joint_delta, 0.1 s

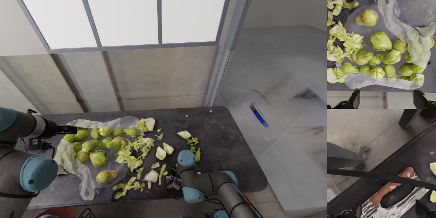R joints 92 -116 150 -124 -90 39, 233 -165 73, 1 0 -100, 61 79 1, 87. L joints 73 -126 111 -102 -81 -16, 372 375 435, 49 2 -87, -2 100 1, 87. Camera -44 -50 974, 70 -5 -71, -8 -100 -1

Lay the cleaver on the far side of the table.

R502501502499500504500
